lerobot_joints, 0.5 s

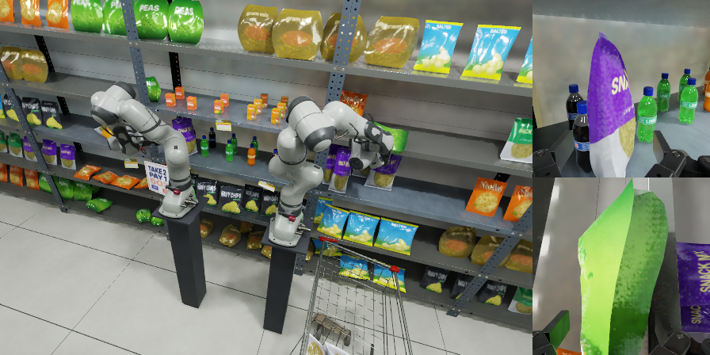R joints -8 -35 -47 -152 134 146 -80, 385 -703 800, 91 -41 -2, -3 -3 -100, 88. L joints -56 -39 126 -132 -54 116 144, 378 626 568, 84 -53 -14, -53 -85 0, 83. Camera -1075 -414 1415, 81 18 -56, 26 -96 6
{"right_j1.pos": -7.8, "right_j2.pos": -34.6, "right_j3.pos": -47.5, "right_j4.pos": -152.0, "right_j5.pos": 133.9, "right_j6.pos": 145.9, "right_j7.pos": -79.5, "right_grip.pos": 100, "left_j1.pos": -55.6, "left_j2.pos": -38.8, "left_j3.pos": 126.1, "left_j4.pos": -132.4, "left_j5.pos": -54.3, "left_j6.pos": 115.9, "left_j7.pos": 144.3, "left_grip.pos": 94}

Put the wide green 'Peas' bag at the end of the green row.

{"right_j1.pos": -6.8, "right_j2.pos": -32.9, "right_j3.pos": -47.9, "right_j4.pos": -150.8, "right_j5.pos": 134.6, "right_j6.pos": 145.2, "right_j7.pos": -79.4, "right_grip.pos": 71, "left_j1.pos": -55.6, "left_j2.pos": -38.8, "left_j3.pos": 126.1, "left_j4.pos": -132.4, "left_j5.pos": -54.3, "left_j6.pos": 115.9, "left_j7.pos": 144.3, "left_grip.pos": 95}
